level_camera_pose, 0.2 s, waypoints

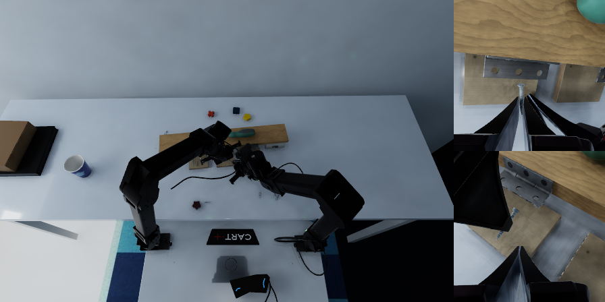R 22 912 451, -58 58 57, 70 1 71, 1. L -8 885 458, 34 92 19, 89 -38 26, 4. Camera 933, -1 87 49, 100 1 0
R505728363442558557570501571001 L498721364534592519589462526004

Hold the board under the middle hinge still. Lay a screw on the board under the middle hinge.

R506729362443560556571501571002 L498722365534592519589462526001
